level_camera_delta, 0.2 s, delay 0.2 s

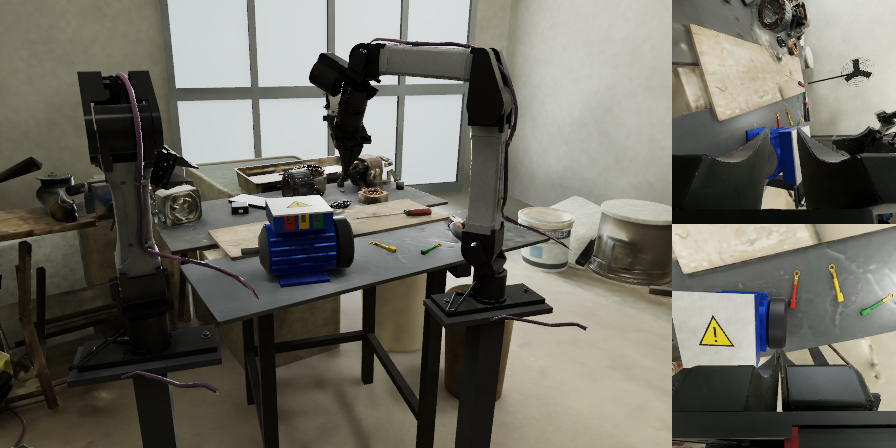R 19 246 1104, -17 85 49, 95 2 30, 0. L -324 252 1092, 37 24 90, 49 -87 3, 30. Camera 484, 0 32 95, 100 0 0

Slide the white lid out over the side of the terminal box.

R470515499506505505500 L554523480496530462499
